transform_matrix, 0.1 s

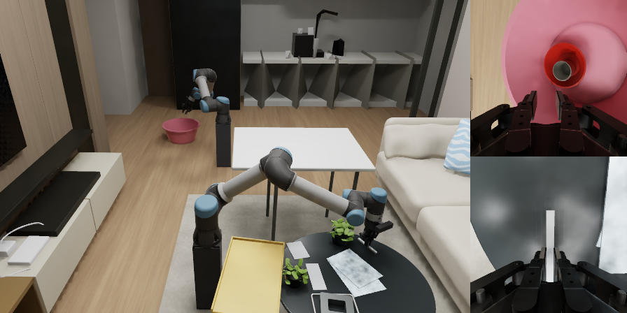R 805 -917 -558, 0 0 -100, -88 -48 0, 9. L -468 1482 -734, -49 -17 -86, 82 25 -52, 26. Camera 172 -2320 619, -2 89 -45, 100 2 0
right matrix: 0.478 -0.878 -0.005 0.805 -0.878 -0.478 0.002 -0.917 -0.004 0.003 -1.000 -0.558; gripper: 0.009
left matrix: -0.305 0.819 -0.487 -0.468 0.952 0.250 -0.175 1.482 -0.021 -0.516 -0.856 -0.734; gripper: 0.026

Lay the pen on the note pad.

right matrix: 0.432 -0.902 -0.005 0.753 -0.902 -0.432 0.002 -0.973 -0.004 0.004 -1.000 -0.541; gripper: 0.000
